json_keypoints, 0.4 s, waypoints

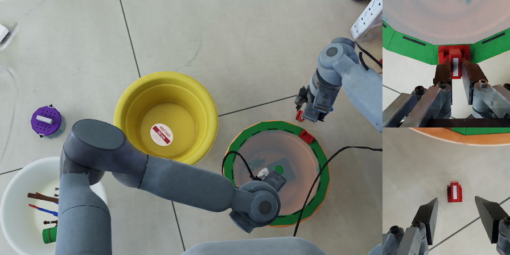R 464 -306 85, -11 4 -99, 38 92 0, 45. L 192 -99 144, 4 -4 -100, -71 -70 0, 12. Camera 112 53 1433, 23 -1 -97, -6 -100 0
{"right": {"points": [477.5, -311.0, 203.8, 451.5, -335.6, 84.7, 476.2, -275.7, 84.6]}, "left": {"points": [187.6, -94.3, 264.1, 181.0, -110.0, 144.3, 203.7, -87.7, 144.3]}}

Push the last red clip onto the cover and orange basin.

{"right": {"points": [477.3, -310.8, 153.8, 454.0, -328.7, 34.8, 473.2, -282.0, 34.7]}, "left": {"points": [187.8, -94.3, 264.1, 185.3, -105.8, 144.3, 199.6, -91.8, 144.3]}}
